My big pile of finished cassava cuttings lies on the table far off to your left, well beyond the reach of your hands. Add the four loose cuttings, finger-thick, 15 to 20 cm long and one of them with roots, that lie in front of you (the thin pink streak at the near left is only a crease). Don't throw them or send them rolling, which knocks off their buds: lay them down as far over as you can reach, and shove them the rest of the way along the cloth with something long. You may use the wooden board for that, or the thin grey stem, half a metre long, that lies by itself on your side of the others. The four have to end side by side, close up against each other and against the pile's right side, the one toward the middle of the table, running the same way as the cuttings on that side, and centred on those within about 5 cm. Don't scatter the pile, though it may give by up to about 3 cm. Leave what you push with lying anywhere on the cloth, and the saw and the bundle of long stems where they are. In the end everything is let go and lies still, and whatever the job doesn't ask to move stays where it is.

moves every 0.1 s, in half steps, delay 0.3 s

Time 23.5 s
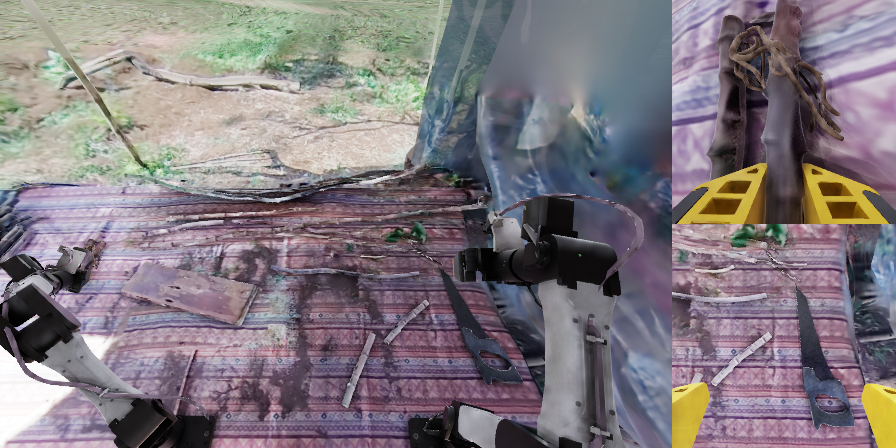C550 R579635335500588548600498503094 L286709375475569568592540494017

L498482502500500502524
L502470494500500500518
L511462485
L520436475
L526410467
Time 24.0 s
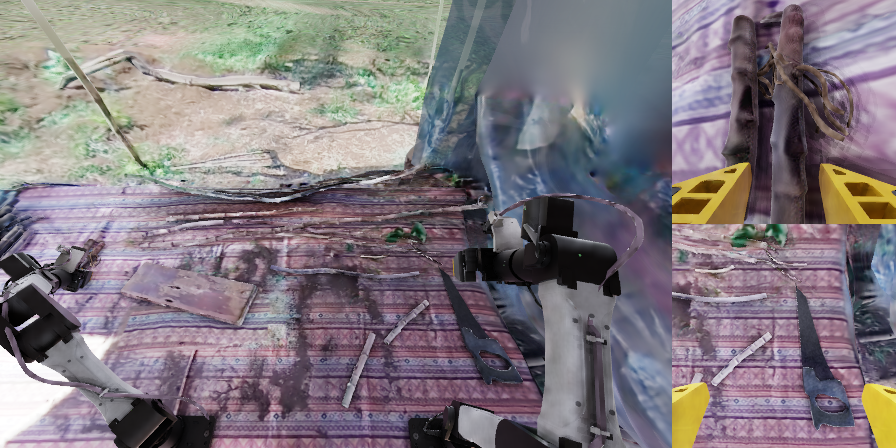C550 R579635335500588548600498503094 L285708375472569567591542494039

L556394473504504500500
L575376482508506502500
L613362491510506503500
L644360499512508501500
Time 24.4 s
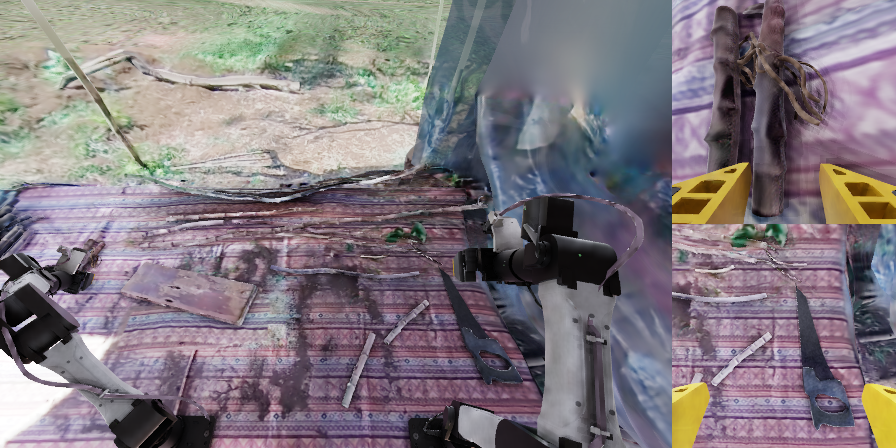C550 R579635335500588548600498503094 L289707372476573564592537492039

L672380506512510497500
L678402505512508495500
L677432494508504492500
L675452488509502490500
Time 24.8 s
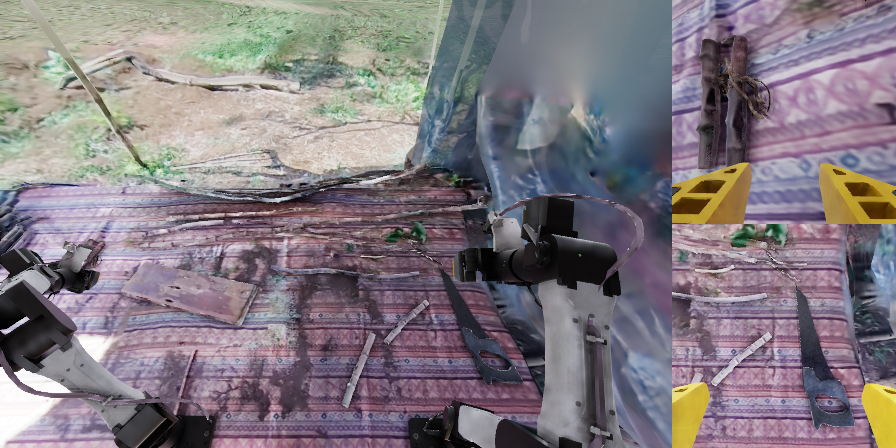C550 R579635335500588548600498503094 L306695368479574564592536488039

L675460486509500490500
L675462484509500488500
L675462484507498488500
L671464484509498488500
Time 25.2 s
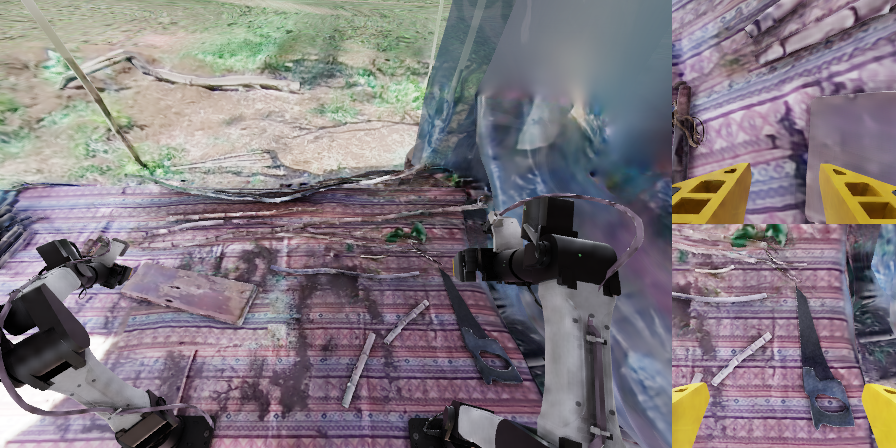C550 R579635335500588548600498503094 L336690368485575565592534482039

L669466484509496488500
L667472482507496486500
L665474480507494486500
L664476476507492484500
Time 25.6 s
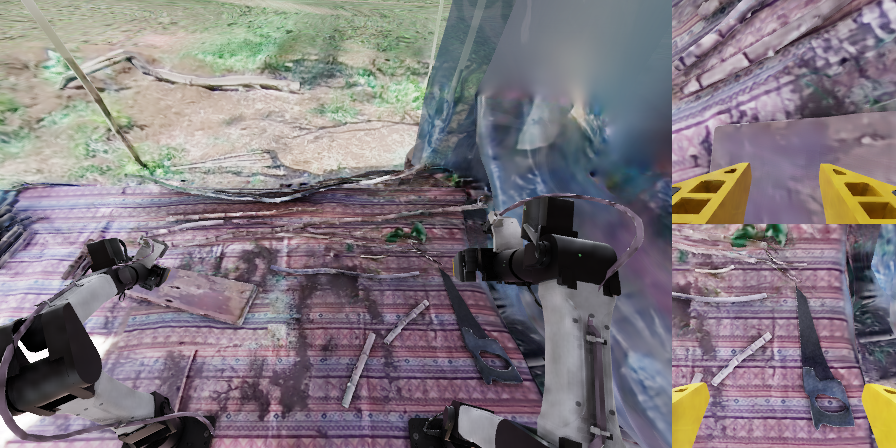C550 R579635335500588548600498503094 L363689366491576564592530477039

L660478467507490484500
L656480463505490484500
L653482453505490482500
L648482445505488482500
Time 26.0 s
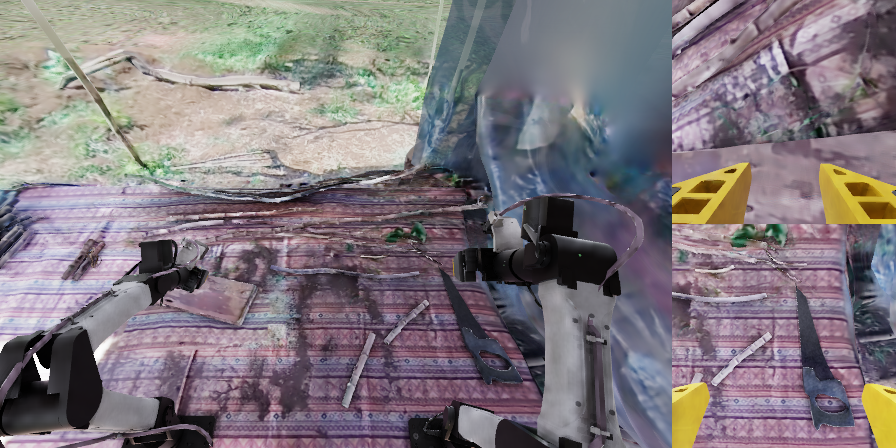C550 R579635335500588548600498503094 L397688364498577564592527471039

L644482434503488482500
L640482430505488482500
L635478426505486480506
L633478422505486478506
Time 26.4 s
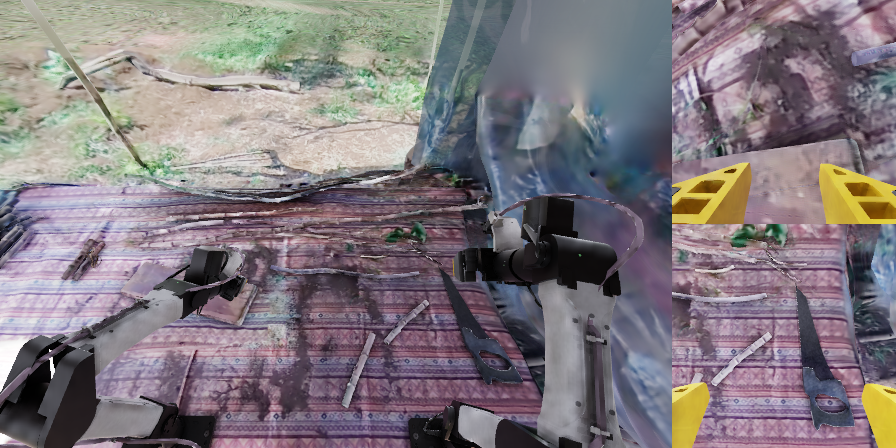C550 R579635335500588548600498503094 L426689358504578563591523465039

L629476419505486478506
L633472420505486476500
L629472411505486476505
L626472407506486474500
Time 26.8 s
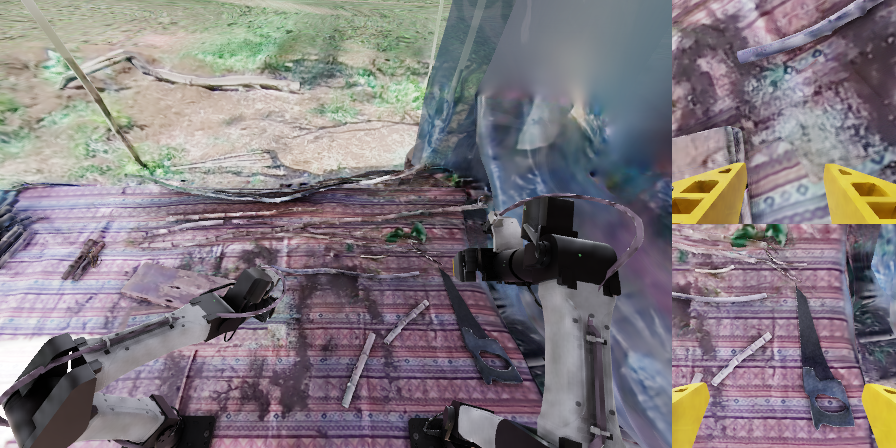C550 R579635335500588548600498503094 L451690343509579561590519461045

L622472401506486474506
L622472401504486474500
L624472399504488472505
L624472397502488472500
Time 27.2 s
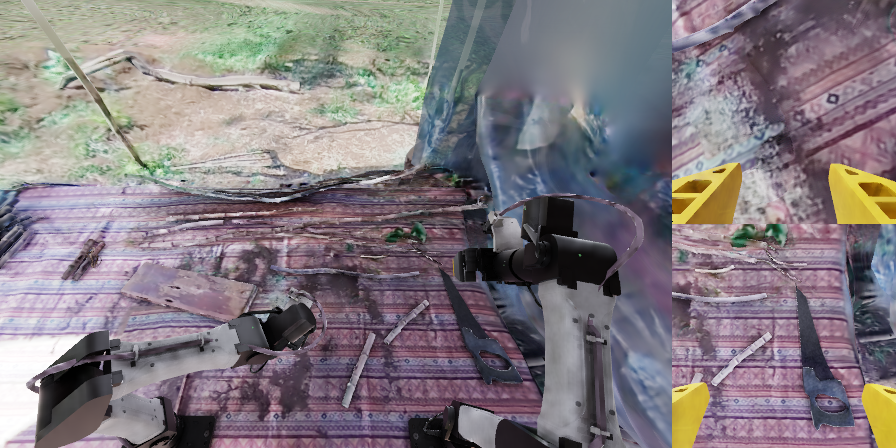C550 R579635335500588548600498503094 L474691325514579560589516458052

L618472401502488474505
L614472407500488474500
L586472433500488474500
L559472455499488478500
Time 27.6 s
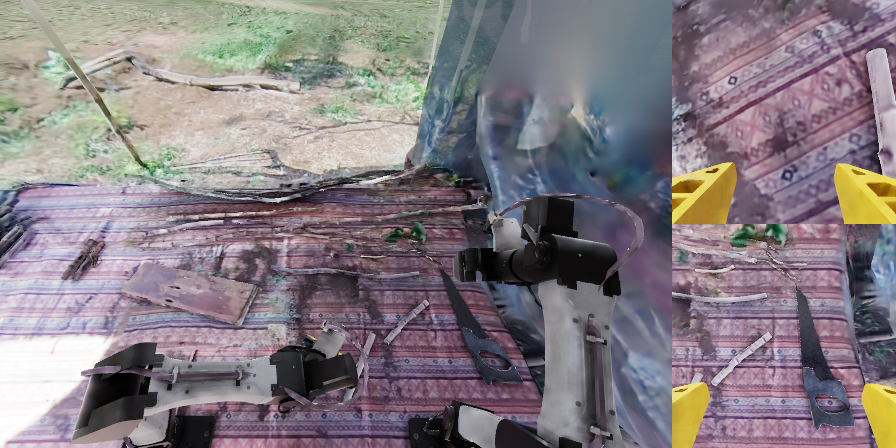C550 R579635335500588548600498503094 L495691306518578560589513456058

L527472482501490482500
L514472495501490484500
L508474498501492488500
L508474498501494488500
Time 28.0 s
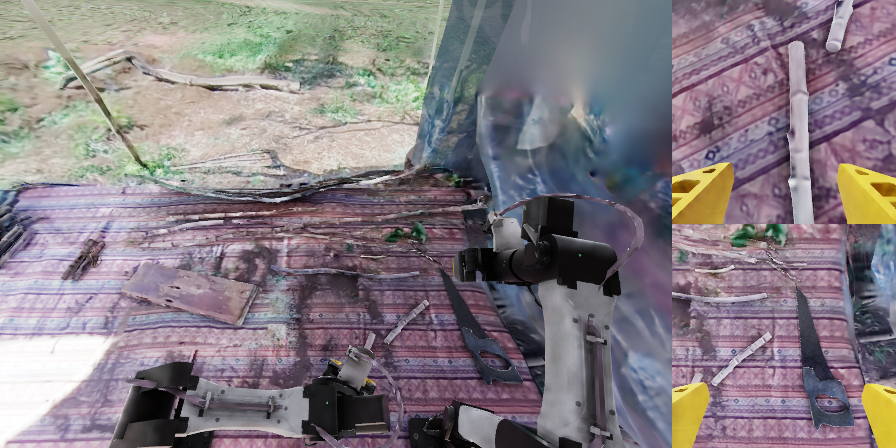C550 R579635335500588548600498503094 L509691295522577560590508457061

L506476498501496490500
L504476498501496490500
L504476498501498490500
L504478498498498492500
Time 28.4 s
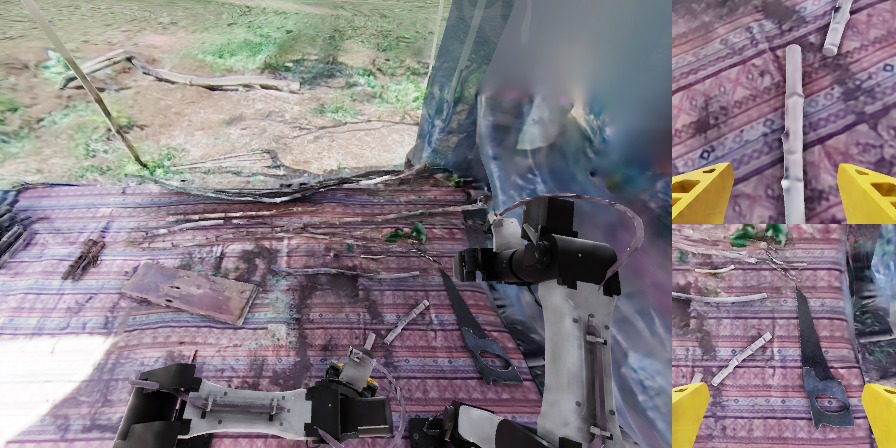C550 R579635335500588548600498503094 L510691294522576561591506459061

L504478498498500492500
L504478498500500494500
L504482500
L502488500
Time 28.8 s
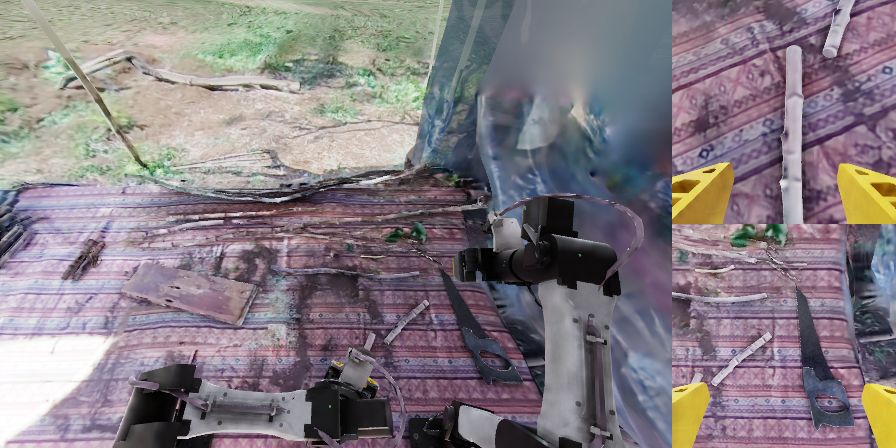C550 R579635335500588548600498503094 L510691294522576561592505460061

L500494500
hold
hold
hold
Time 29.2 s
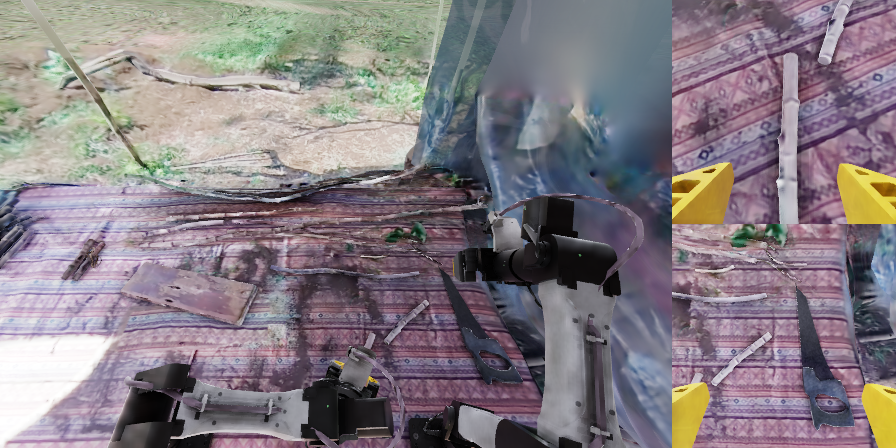C550 R579635335500588548600498503094 L510688294524575561592503460061

L504518504
L508534508
L511572517500504502492
L505612524500506508492
L485634519499506520495
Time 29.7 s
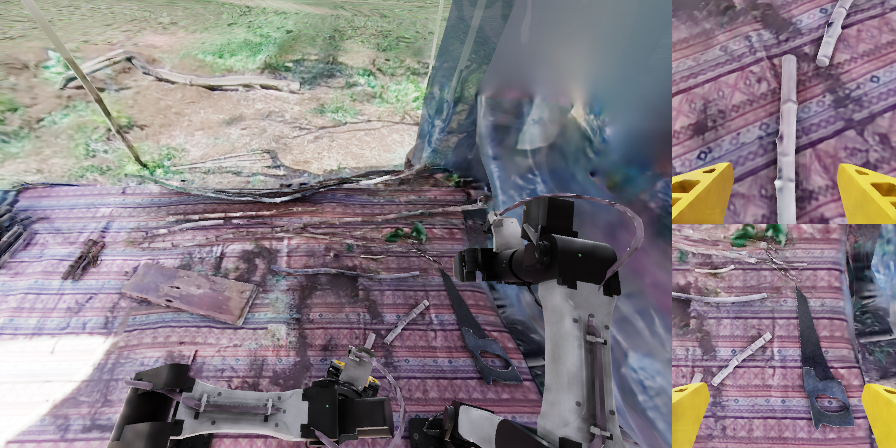C550 R579635335500588548600498503094 L511688294525575561592502460061

L469638516498504530500
L471612510496504526500
L476592507497504520500
L474578506497504518500
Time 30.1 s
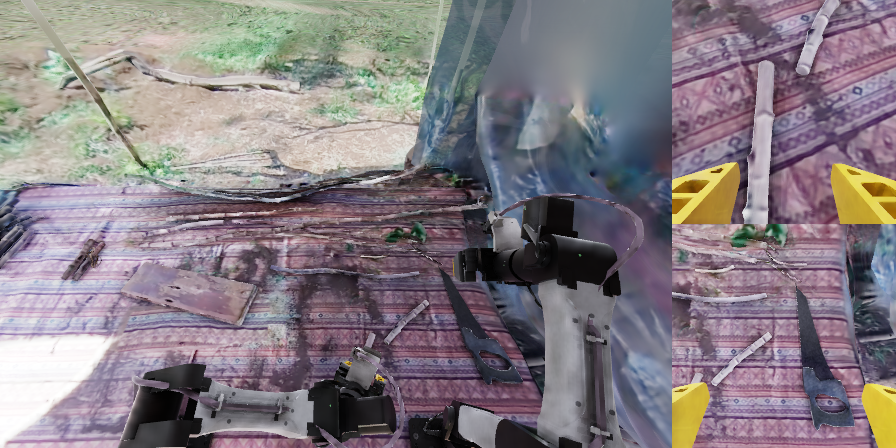C550 R579635335500588548600498503094 L517695296532572562591494459053

L472570506497504520500
L472564506497502520500
L472562506495502518500
L474560506495502518500
